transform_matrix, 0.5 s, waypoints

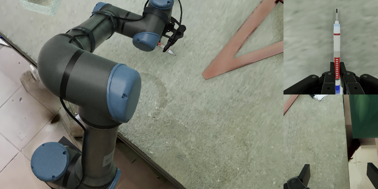R 371 -320 410, 47 -2 -88, -1 -100 2, 88. L 581 306 16, 0 1 -100, -100 -4 0, 10. Camera 85 -34 1262, 22 19 -96, 64 -77 0
right matrix: 0.881 -0.006 0.473 0.371 0.006 -1.000 -0.024 -0.320 0.473 0.024 -0.881 0.410; gripper: 0.088
left matrix: 0.036 -0.999 0.001 0.581 -0.999 -0.036 0.005 0.306 -0.005 -0.001 -1.000 0.016; gripper: 0.010

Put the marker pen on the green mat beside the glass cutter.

left matrix: 0.036 -0.999 0.001 0.580 -0.999 -0.036 0.005 0.306 -0.005 -0.001 -1.000 0.053; gripper: 0.000
